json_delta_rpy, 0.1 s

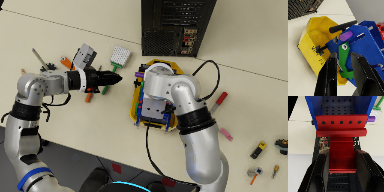R 370 18 269, 50 6 -86, -11 99 0, 32. L 354 132 195, 49 -78 -39, -44 -60 66, 18. Camera 81 -28 942, 31 10 -95, 30 -96 0

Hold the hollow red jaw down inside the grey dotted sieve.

{"right": {"position": {"x": -0.4, "y": 0.2, "z": -1.1}, "rotation": {"roll": -1.8, "pitch": -0.3, "yaw": -0.1}, "grip": 0.00}}
